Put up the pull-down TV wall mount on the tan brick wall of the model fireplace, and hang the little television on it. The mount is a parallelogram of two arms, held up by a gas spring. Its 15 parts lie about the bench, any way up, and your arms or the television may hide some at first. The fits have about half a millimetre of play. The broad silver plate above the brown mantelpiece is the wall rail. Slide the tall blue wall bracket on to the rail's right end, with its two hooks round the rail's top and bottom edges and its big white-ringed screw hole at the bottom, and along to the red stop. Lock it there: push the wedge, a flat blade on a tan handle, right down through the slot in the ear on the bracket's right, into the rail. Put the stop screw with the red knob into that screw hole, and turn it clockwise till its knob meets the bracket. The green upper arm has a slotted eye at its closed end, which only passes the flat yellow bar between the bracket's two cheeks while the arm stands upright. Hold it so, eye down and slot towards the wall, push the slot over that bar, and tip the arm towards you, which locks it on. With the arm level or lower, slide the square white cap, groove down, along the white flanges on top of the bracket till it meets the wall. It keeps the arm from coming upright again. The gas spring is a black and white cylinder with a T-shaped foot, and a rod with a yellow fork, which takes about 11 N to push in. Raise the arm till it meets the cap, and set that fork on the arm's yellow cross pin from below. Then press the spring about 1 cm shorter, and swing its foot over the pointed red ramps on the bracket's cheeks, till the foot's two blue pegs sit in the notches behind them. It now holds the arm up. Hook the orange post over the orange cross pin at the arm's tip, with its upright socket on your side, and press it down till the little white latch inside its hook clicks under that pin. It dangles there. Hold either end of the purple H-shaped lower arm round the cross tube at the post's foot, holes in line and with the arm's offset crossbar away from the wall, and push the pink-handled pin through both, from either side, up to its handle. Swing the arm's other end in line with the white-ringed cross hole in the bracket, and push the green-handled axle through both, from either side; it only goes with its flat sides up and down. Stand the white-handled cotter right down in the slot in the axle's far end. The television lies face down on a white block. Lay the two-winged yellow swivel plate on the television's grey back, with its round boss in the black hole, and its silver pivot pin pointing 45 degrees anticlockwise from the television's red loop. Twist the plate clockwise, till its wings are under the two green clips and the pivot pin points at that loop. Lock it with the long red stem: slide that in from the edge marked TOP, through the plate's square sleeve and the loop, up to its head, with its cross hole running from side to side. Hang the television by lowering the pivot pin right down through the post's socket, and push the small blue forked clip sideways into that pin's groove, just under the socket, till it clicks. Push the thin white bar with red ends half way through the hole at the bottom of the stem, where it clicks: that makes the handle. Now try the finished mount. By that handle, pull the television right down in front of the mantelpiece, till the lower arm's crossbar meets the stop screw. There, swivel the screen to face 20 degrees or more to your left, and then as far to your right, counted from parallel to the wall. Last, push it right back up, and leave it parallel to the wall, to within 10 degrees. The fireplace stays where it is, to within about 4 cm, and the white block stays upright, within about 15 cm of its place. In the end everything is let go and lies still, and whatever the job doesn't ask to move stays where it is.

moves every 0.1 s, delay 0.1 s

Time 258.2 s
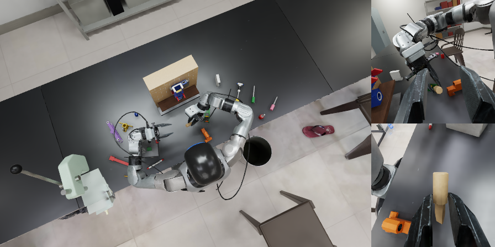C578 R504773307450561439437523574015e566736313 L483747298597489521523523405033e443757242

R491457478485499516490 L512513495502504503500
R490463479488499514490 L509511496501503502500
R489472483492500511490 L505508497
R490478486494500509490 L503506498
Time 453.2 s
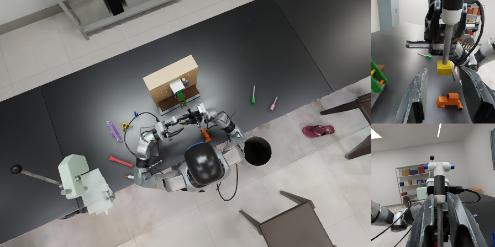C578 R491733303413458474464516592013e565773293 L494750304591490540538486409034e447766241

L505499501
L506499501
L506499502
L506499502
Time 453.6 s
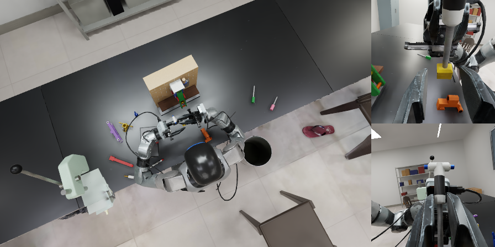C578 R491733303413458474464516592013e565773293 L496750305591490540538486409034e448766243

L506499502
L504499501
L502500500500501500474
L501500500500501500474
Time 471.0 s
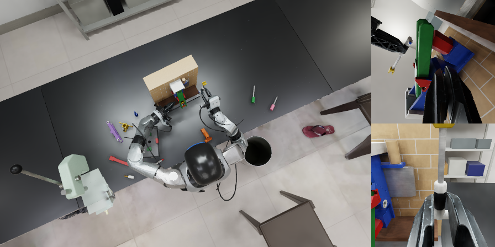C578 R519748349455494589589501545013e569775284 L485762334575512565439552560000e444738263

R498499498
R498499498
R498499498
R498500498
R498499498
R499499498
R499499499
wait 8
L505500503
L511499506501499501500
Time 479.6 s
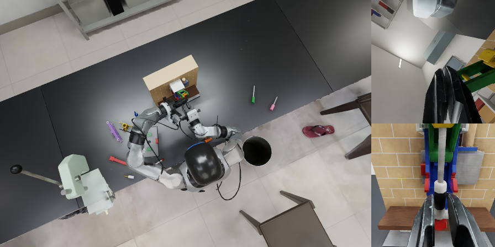C578 R494754335453496588588501547012e560772296 L501724325582529549444556561000e450713262

R500495502 L498499502
R500495502 L499499502
R500496502 L499499502
R500496502 L499499502
R500496502 L499499502
R500496502 L499499502
R500496502 L499499502
R500496502 L499499502
R501496502 L499499502
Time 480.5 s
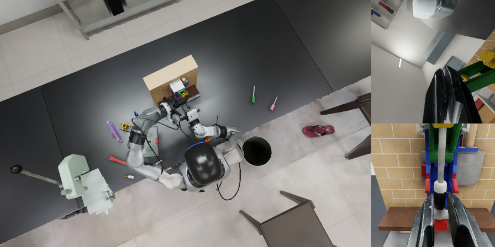C578 R494754335453496588588501547013e560772297 L501724325582529549444556561000e450713262

R501497501 L499499501
R501497501 L499499501
R501498501 L499499501
R501498501 L499499501
R501498501 L499499501
R501498501 L499499501
R501498501
R501498501
R501498501
R500498501
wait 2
R502498500500501500490
R504497500499501500490
R504497500
R502498499
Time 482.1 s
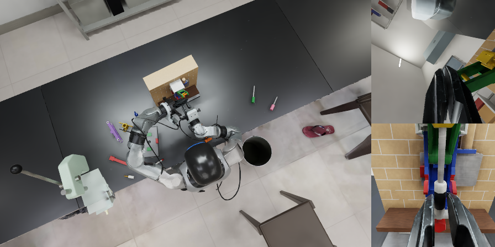C578 R495753336454495589589501546012e560772297 L501724325582529549444556561000e450713262

R499502498
R499503498
R499503498
R499503498
R499503498
R499503498
R499503498
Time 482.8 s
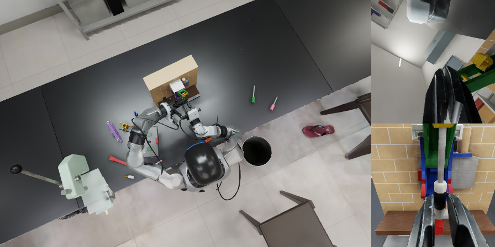C578 R495752336455495589589501545012e560771297 L501724325582529549444556561000e450713262

R499502499
R499502499
hold
hold
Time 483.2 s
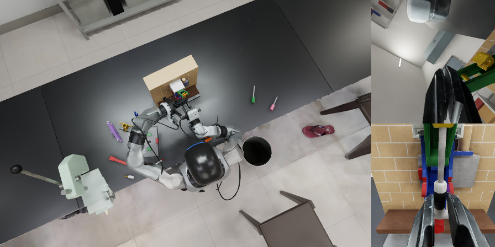C578 R495752335454496589589501546012e560771297 L501724325582529549444556561000e450713262

hold
R500499499
R500497499499500500490
R500497500
R500495501
R500494501
R501493500
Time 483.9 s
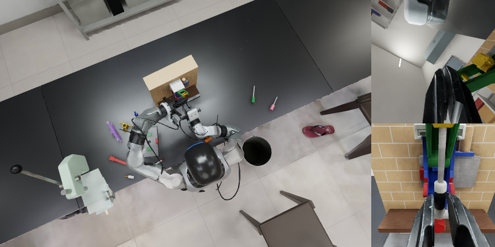C578 R495752335454497589589501546013e559771297 L501724325582528549444556561000e450713262

R501495500
R501495500
R501495501
R500494501
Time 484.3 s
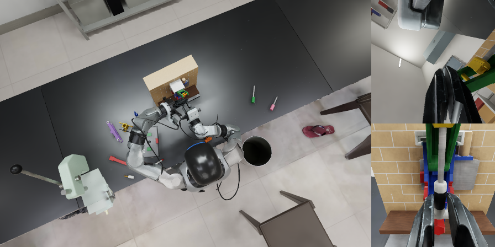C578 R495750335454497589589501546013e558771298 L501724325582528549444556561000e450713262

R500494501
R501493500
R501493500
R501493500
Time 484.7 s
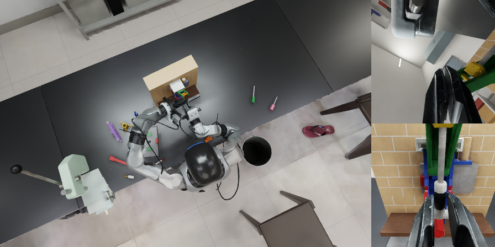C578 R495748335454497589589501546013e558770299 L501724325582528549444556561000e450713262

R500494501
R500494501
R500494501
R501494500
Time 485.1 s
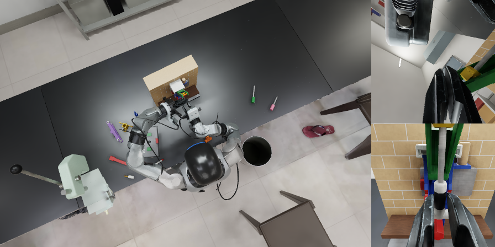C578 R495747335454497589589501546013e557769300 L501724325582528549444556561000e450713262

R501495500
R500495500
R500495500
R500495500
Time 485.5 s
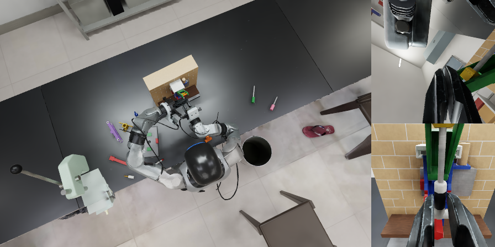C578 R495747335454498589589500546013e556769301 L501724325582528549444556561000e450713262

R500495500
R500495500
R500495500
R500495500
R500495500
R500496500
R500496500
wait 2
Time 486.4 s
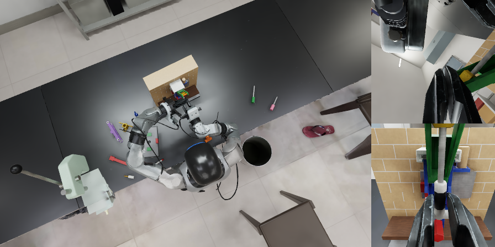C578 R495745335454497589589501546013e556769301 L501724325582528549444556561000e449713262

hold
R500497500
R500494500
R499492500501501500490
R499489500
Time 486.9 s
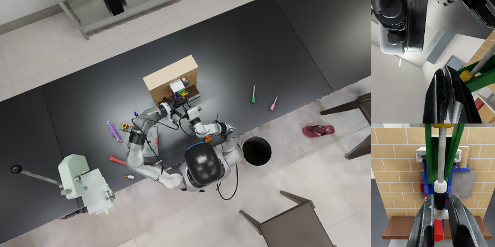C578 R495745335455498589589500545013e555769301 L501724325582528549444556561000e449713262

R499488501503500502490
R498487501504500503490
R498488502506500505490
R498487503508500506490
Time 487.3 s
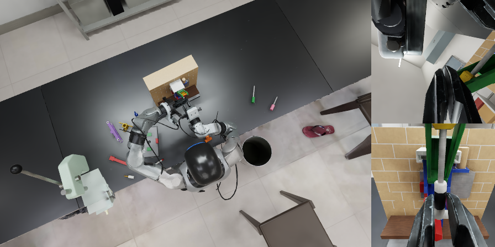C578 R495745335456498590590499544012e555768302 L501724326582528549444556561000e449713262

R498488503510499507490
R498489503510499507490
R497488503511500507490
R497487503511500508490
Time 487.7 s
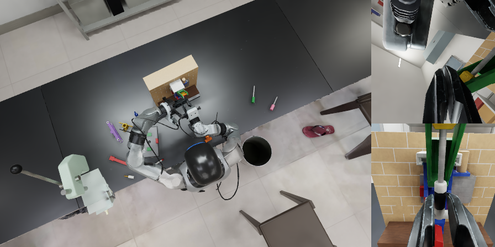C578 R494745336455490589589499545012e557769300 L501724326582529550444556561000e449713262

R498486503512500508490
R498487503511499507490
R498489503510500506490
R499492503509500506490
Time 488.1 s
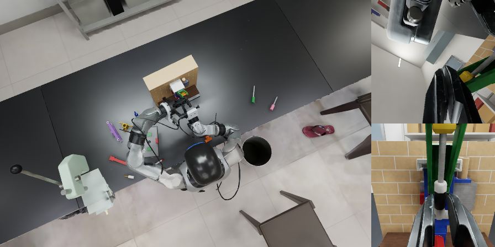C578 R493743337456479587589500545012e558770299 L501724326582529550444556561000e449713262

R499494503509500505490
R499496503508500504490
R499498503506500503490
R499499502505500503490
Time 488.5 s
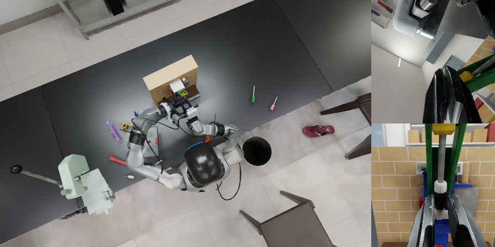C578 R493743339457470585589501545012e558771298 L501724326582529550444556561000e449713262

R499500501504500503490
R499501501503500502490
hold
hold
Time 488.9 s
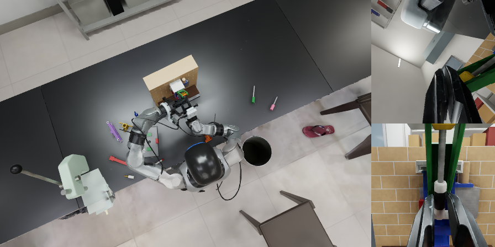C578 R492743339458467585589502545012e558771298 L501724326582529550444556561000e449713262

hold
hold
R500500500
R501500499
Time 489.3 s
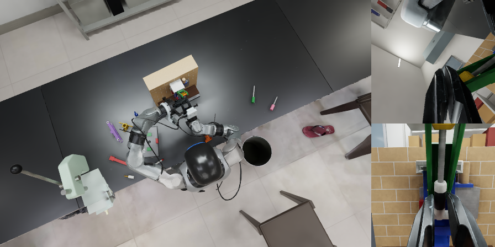C578 R492743339458467584589502545012e558771298 L501724326582529550443556561000e449713262

R501500499500500500514
R501500499500500500512
R500501499500500500508
R500503501
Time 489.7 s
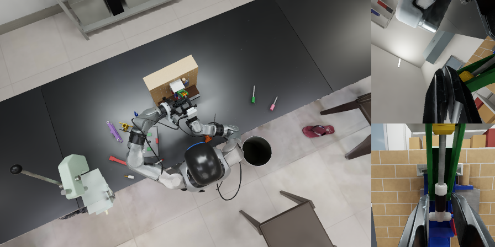C578 R493743339458466584589502546022e558771298 L501724326582529550443556561000e449713262

R500503501
R500504501
R500504501
R500504501
R500504501
R500504501
R500504501
R500504501
R500503501
R500503501
R500502500
R500502500
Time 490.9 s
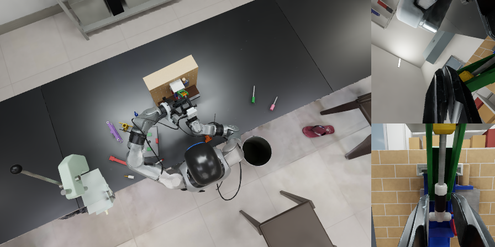C578 R493743339458466584589502545023e558771298 L501724326582529550444556561000e449714261

R500502500
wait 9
R504505493 L496499495
R507509486 L493500489
R510505480500496498500 L487498484500500499500
R511498478499492496500 L486497481499501498500
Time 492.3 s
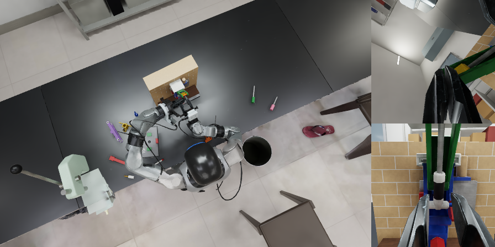C578 R494746336457468585589501545023e561771296 L497723325580526553442555560000e448714259

R512494484498484491500 L489504482498500492500
R511493489496478488500 L491509486498498487500
R513493491496475487500 L495512490497495480500
R512495487495473488500 L498512492496492476500
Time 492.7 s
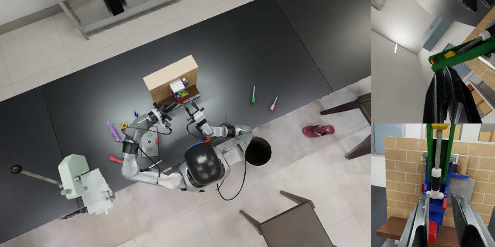C578 R499747332439477576579489561023e574764295 L489723322579516560445562556000e444717252

R514499484495472488528 L499511493493491474500
R515500483495472488528e535437487 L500510493491491473500
R516502482495472488516e524436488 L500510493488491474500
R517504484496473488500 L499511493486491474500
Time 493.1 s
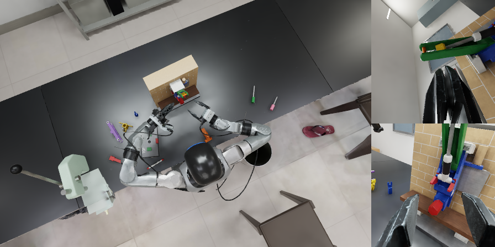C578 R505750326414498551551481584049e589745292 L485726321569497572459580543000e441723245

R519508483496474488500 L500511493484493474500
R520510483497474488500 L500512494482494474500
R522514481497474488500 L500512494480496474500
R523518481497475488500 L501512493479497475500
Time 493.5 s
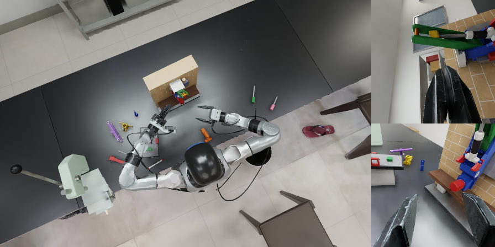C578 R513756318404518520516482597050e592727289 L481729321556492583481595523000e440725241

R525525479498475486500 L501512493478499475500
R526530479498476485500 L502512493478500475500
R527534478497477484500 L502512494477502474500
R527536478497479484500 L503511493477504474500
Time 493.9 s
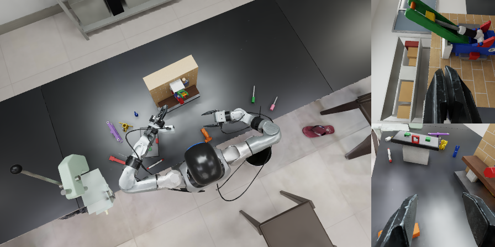C578 R521765309406533488482485597050e591726289 L476732321546498589508600498000e440725238

R524533481497483486500 L503510493477506474500
R522531483498485487500 L501509494478506475500
R518526487498489490500 L502508494479508474500
R515522490498491492500 L501507494480509474500
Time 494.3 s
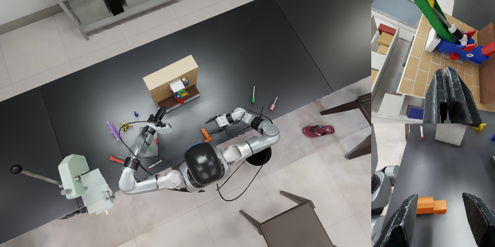C578 R528777300419546464457493590050e593733289 L473737321549511587539586467000e440726237

R511515494499495494500 L501506494481511474500
R508510497499497496500 L502504494482512474500
R505505499 L501502494484513474500
R503502502 L500501495485513474500
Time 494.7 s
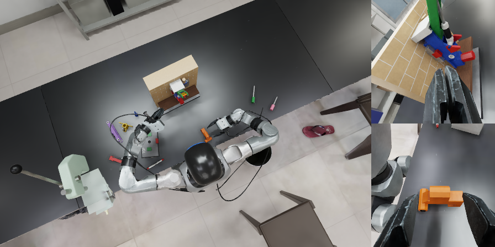C578 R531780297423549459451497587050e593735289 L471740320559516579555564446000e440727239

R501500503 L500500496488513476500
R501500503 L499499496491513478500
R501500503 L499498496494512482500
R501500503 L499497497496510484500
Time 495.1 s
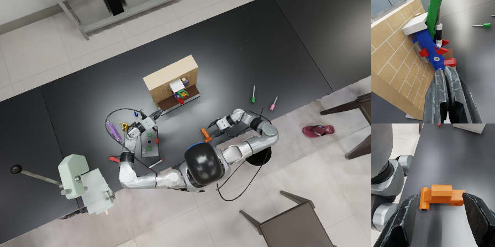C578 R531781297424549458450497587050e593736289 L469744319574511566560533427000e439730243

R501500503 L500496497498508487500
R501500503 L501496497499507490500
R501499503 L502495498501505493500
R501499504 L503494499502504495500
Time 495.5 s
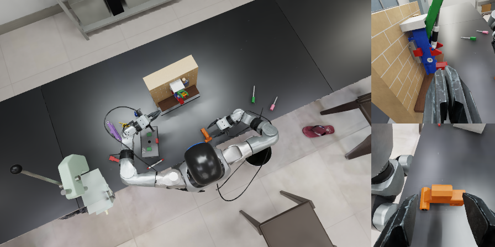C578 R531781297424549458450497587050e593736289 L468745319579506561558522422000e439732246

R501499504 L504494499503503497500
R501499504 L504494499503502498500
R501499503 L504495498503501499500
R500499503 L505495498503501499500
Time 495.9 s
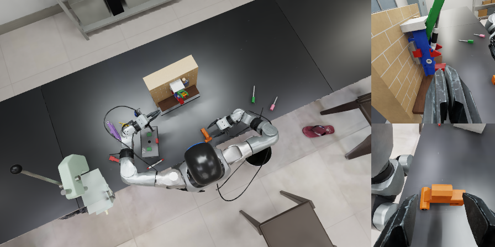C578 R531781297424550458450497587050e593736289 L468745319580504560558520421000e439732247

R500499503 L505495498503502499500
R500499503 L505496499503502499500
R500499503 L505495499503502499500
R500499503 L504495499503501500500
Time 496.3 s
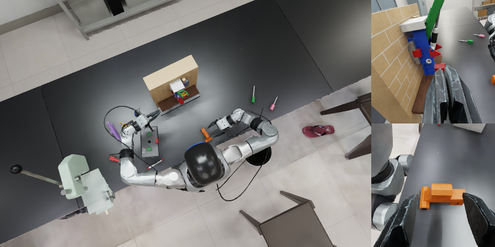C578 R531781297424550458450497587050e593736289 L468745319580504559558519421000e439732247

R500499502 L505495499503501500500
R500499502 L505495499504501500500
R500499502 L505494498504502500500
L506495498504502500500
